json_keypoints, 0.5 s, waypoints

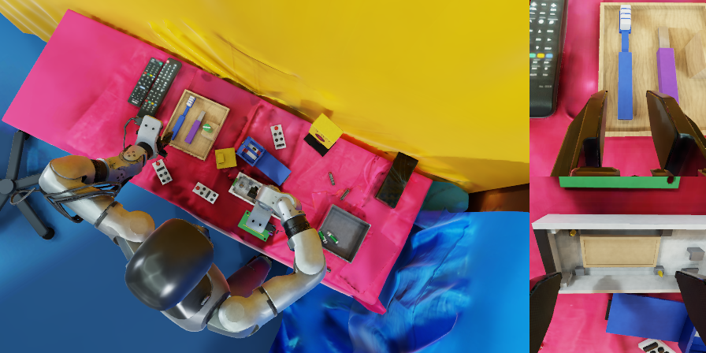R 257 -35 59, 3 0 -100, -16 99 0, 81. L 227 315 76, 71 15 -69, 21 -98 1, 28. Camera 184 -74 1131, 11 8 -99, 62 -78 0
{"right": {"points": [253.4, -35.4, 179.1, 264.7, -84.9, 59.2, 249.0, 14.9, 59.1]}, "left": {"points": [141.3, 297.6, 158.4, 231.6, 292.1, 76.0, 221.6, 338.7, 75.8]}}

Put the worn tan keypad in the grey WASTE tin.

{"right": {"points": [257.0, -32.1, 140.8, 268.4, -82.4, 21.1, 253.7, 18.3, 20.7]}, "left": {"points": [141.4, 297.8, 158.6, 231.5, 292.2, 76.0, 221.6, 338.8, 75.7]}}
